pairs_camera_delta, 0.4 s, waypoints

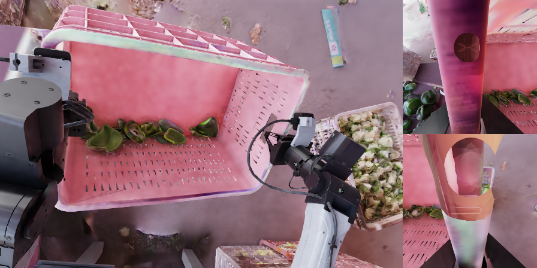R 187 4 666, -38 -50 78, 90 1 44, 15. L -248 -78 419, -30 -66 69, 91 2 41, 16. Camera 850, 20 -18 -96

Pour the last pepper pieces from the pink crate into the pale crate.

R: position x=+8 y=-21 z=-24 rotation rx=+4.8 ry=+0.9 rz=+2.2 grip=-15 | L: position x=+6 y=-10 z=-30 rotation rx=+5.2 ry=+0.9 rz=+1.9 grip=-16
